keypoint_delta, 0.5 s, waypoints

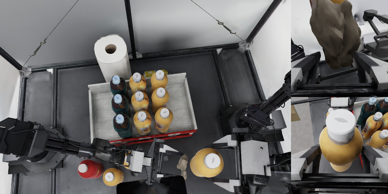R 145 565 35, -75 65 7, 8 -1 100, 66. L 107 754 37, 99 -10 -14, -13 10 -99, 58. Camera 1062, -2 94 34, 100 2 0

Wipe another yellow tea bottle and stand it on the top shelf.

R504503500499495541493496461 L533508500506538540496544460
